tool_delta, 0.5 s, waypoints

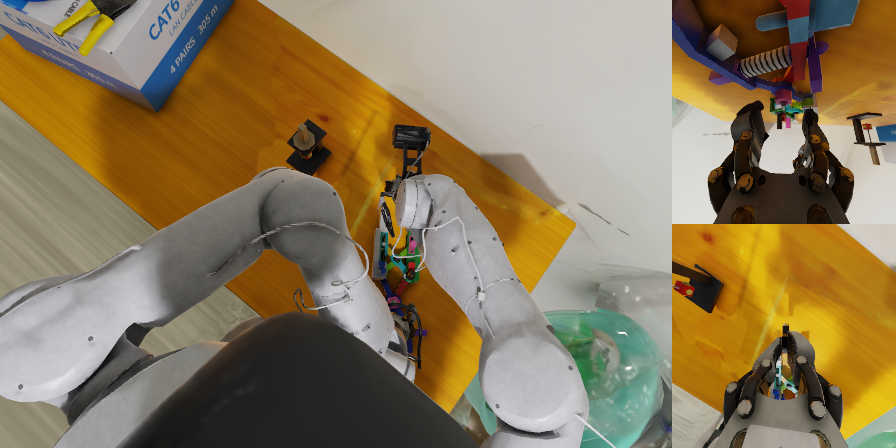R 141 919 324, -4 88 48, 100 8 -6, 7. L 118 972 68, 21 87 45, -91 0 41, 50. Camera 1039, 0 97 25, 100 0 0

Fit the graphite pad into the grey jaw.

R487492525494503501493 L500500500500500500499
